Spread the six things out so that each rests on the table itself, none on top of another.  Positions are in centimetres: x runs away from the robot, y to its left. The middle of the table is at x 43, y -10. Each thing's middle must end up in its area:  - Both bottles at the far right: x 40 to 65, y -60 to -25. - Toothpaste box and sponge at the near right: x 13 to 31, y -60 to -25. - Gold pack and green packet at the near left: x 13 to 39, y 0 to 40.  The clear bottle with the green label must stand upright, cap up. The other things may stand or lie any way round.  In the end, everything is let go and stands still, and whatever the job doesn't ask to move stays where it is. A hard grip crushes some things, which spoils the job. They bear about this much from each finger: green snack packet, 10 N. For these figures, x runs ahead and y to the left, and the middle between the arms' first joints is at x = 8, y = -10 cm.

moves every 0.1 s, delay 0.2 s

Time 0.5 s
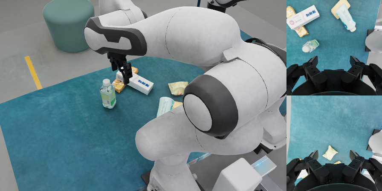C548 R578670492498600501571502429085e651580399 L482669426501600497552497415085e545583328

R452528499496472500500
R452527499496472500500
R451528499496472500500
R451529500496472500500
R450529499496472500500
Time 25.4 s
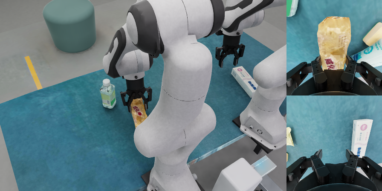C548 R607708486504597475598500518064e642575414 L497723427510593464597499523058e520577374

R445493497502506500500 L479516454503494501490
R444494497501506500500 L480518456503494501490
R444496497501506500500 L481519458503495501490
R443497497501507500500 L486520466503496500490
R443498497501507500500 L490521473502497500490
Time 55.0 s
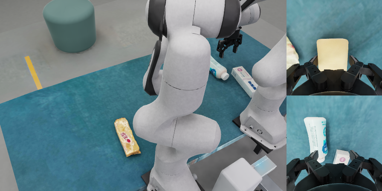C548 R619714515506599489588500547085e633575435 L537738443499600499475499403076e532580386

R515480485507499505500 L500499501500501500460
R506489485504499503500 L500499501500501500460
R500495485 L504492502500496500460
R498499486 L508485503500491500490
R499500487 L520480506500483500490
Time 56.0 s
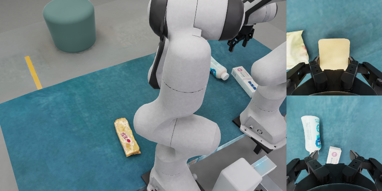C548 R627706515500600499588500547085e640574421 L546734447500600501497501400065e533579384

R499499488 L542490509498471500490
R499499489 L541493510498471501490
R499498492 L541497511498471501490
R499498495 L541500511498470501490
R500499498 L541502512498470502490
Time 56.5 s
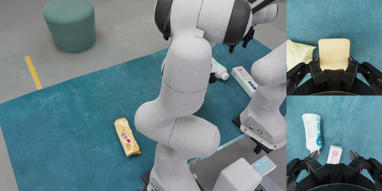C548 R627706513500600499588500548085e641574419 L562730451501600501531501405065e537579383

L541503512498470502490
L541505513498471502490
L541506514498471502490
L537509513498473502490
L533511512498475502490
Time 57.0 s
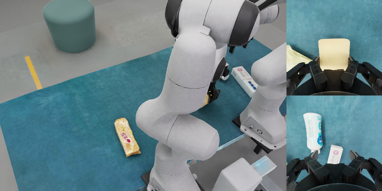C548 R627705512500600499588501548085e642574418 L579730455501600501562500421065e544582387

L522514509498479502490
L514515507498483501490
L505514505498488501490
L501512504499492501490
L499507504500495501490
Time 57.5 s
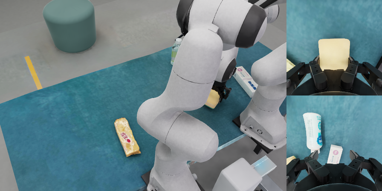C548 R627706512500600499588501548085e642574418 L590735457501600500579500439065e551586392

L500503504500496500490
L500500504500497500490
L500498504501497500490
L500498503
L499498503
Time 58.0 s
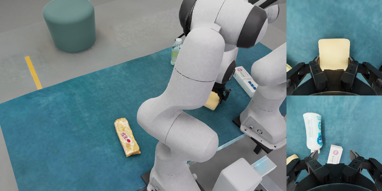C548 R627706512500600499588501548085e642574418 L590738457500600499581500442065e553588394

L499498503
L499498503
L499490503501498500521
L498482503501498500521
L494468505500500500521
L489456506500501500513
L480449508500502501466
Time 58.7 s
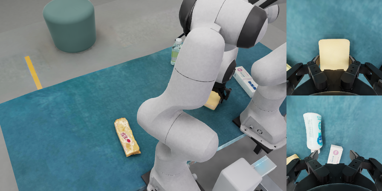C548 R627706512500600499588501548085e642574418 L590737458500600500582500442076e552587393

L471447510500503501461
L461453512499504501465
L454461513499505501474
L450470514499505502483
L448477515499505502492
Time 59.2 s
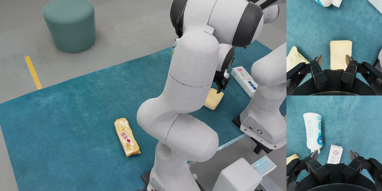C548 R627706512500600499588501548085e642574418 L585723464501600501581499441058e545583388

L448484514499505502500
L451488514499505501500
L462490509498504501500
L468492508498504501500
L473492507498504501500
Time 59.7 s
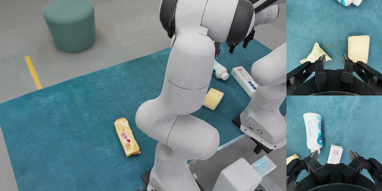C548 R627706512500600499588501548085e642574418 L569719471501600501579500438046e539581386

L476493507498503501500
L477494506498503501500
L481495504
L483497503
L485497503
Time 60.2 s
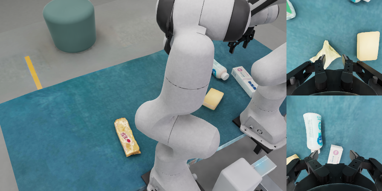C548 R627706512500600499588501548085e642574418 L561718475500600501577500436046e538581387

L485498503
L485498504
L484499504
L485499503498502500500
L487499502
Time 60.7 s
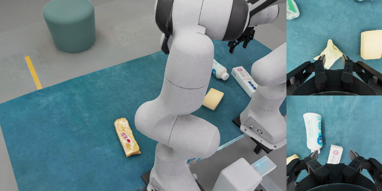C548 R627706512500600499588501548085e642574418 L558717477500600501577501436046e537581387

L490498501
L493498500
L495497499
L495497499
L495498499
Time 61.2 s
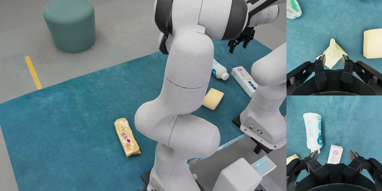C548 R627706512500600499588501548085e642574418 L556718478500600501576501435046e537581388

L495498499
L495498499
L495498499
L495497499
L495497499
L496498499
L498498499
L499498499
L499498499
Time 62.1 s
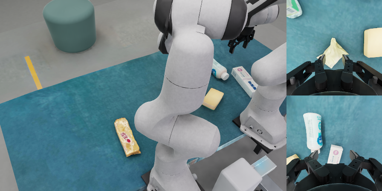C548 R627706512500600499588501548085e642574418 L555717478500600500576500434046e536581388

L499498499
L499499499
L499499498
L499499499
L499499499
L499499499
L499499499
L499499499
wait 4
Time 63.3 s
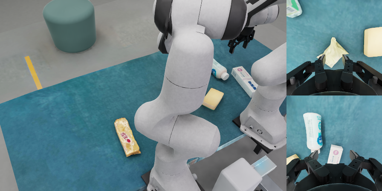C548 R627706512500600499588501548085e642574418 L554717478500600500575500434046e536581388

hold
L506500506
L511502512
L519505523
L525509531
L528518536
L529525538
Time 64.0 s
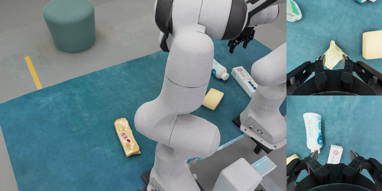C548 R627706512500600499588501548085e642574418 L558717480501600500575499434046e538582390

L523537531
L516546524
L506549512500498502500
L498547505
L488533494502498501500
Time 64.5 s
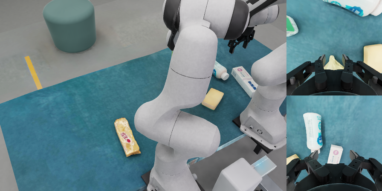C548 R627706512500600499588501548085e642574418 L566727489501600498574498433046e544589401

L481519485
L476507477
L473500471
L470496465502500501500
L468493460
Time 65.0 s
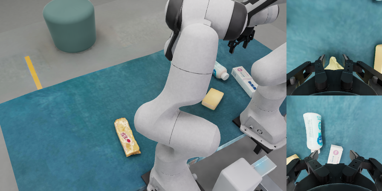C548 R627706512500600499588501548085e642574418 L562737486499600497575499434046e545593406

L467492458501500501500
L465492456501500502500
L464492456
L464492456501501502500
L464492456501502502500
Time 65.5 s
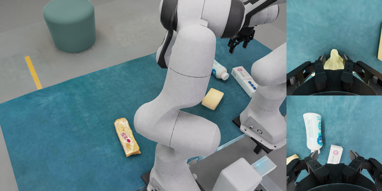C548 R627706512500600499588501548085e642574418 L551737473499600495576498435046e541588401

L465492457501502502500
L465493457502502502500
L466493457502501502500
L466493457502501502500
L467493457502501502500
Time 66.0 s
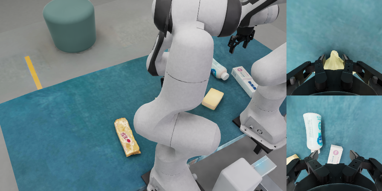C548 R627706512500600499588501548085e642574418 L538737459496600492576497435046e536584394

L468493457502501502500
L469494457
L474494462
L479494467503500500500
L489494478
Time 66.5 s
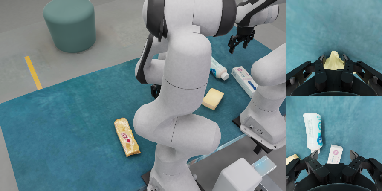C548 R627706512500600499588501548085e642574418 L525736446493599490575498434046e530580387

L497495487503500500500
L507493500503500500500
L513492509503500500500
L517481513503499500500
L519470515
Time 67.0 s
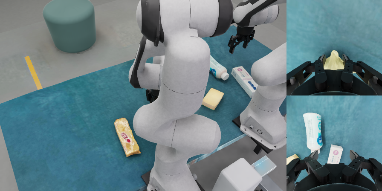C548 R627706512500600499588501548085e642574418 L520735440493599490575498434046e527578382

L516458511502499500540
L512450506502499500540
L508446501502499500536
L505446497502499501527
L504460495502499501519
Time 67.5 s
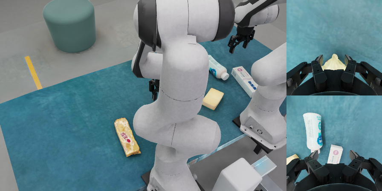C548 R627706512500600499588501548085e642574418 L524725445493599490575498434062e525576374

L502475495502499501510
L501489494
L500498494
L499501494
L499502494
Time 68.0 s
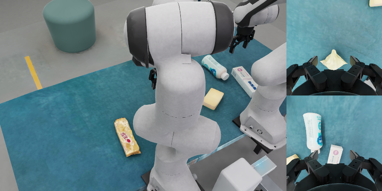C548 R627706512500600499588501548085e642574418 L525713445495599491575498433085e520575361

L499502494
L499502494
L499502494
L499501495
L500501496
L501500497
L501499499
L501499499
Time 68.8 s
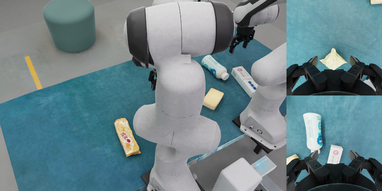C548 R627706512500600499588501548085e642574418 L525714444493599490575499434085e520575361

L501498499
L501498499
L501498499
L501499499
L501499499
L502499499
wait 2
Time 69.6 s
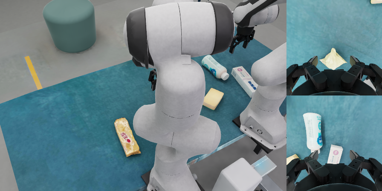C548 R627706512500600499588501548085e642574418 L525714444493599490575499434085e520575360

hold
hold
hold
hold
hold
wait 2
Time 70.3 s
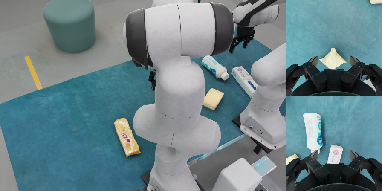C548 R627706512500600499588501548085e642574418 L525714444493599491575499434085e520575359

hold
hold
hold
hold
hold
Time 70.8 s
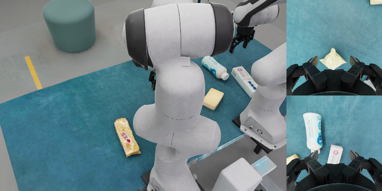C548 R627706512500600499588501548085e642574418 L525714444493599492575500434085e520575359

hold
hold
hold
hold
hold
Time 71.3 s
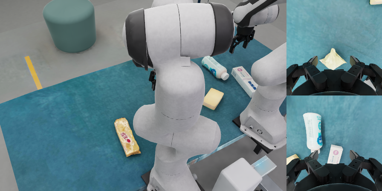C548 R627706512500600499588501548085e642574418 L525714444493599492575500434085e520575359

hold
hold
hold
hold
hold
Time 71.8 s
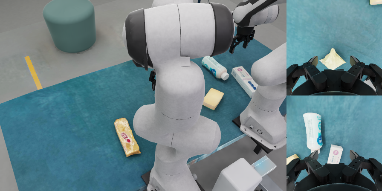C548 R627706512500600499588501548085e642574418 L525714444493599492575500434085e520575359

done
